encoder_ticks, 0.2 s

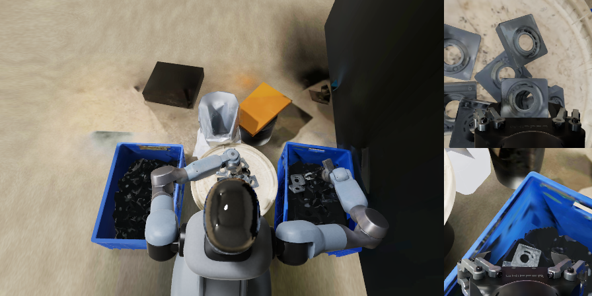R joints -28 21 -30 65 54 -21 -28, 500 -512 68, 46 21 -87, 42 -91 0, 97. L joints 6 -77 51 -73 -140 22 -62, 450 -103 61, 3 -28 -96, 10 -95 29, 75. Camera -129 30 1471, 48 0 -87, 3 -100 2
1730,2291,1706,2793,2665,1813,1732,97,2119,1173,2626,1215,455,2298,1344,75

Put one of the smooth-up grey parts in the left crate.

1730,2291,1706,2793,2665,1813,1732,97,2108,1187,2615,1180,437,2288,1317,35
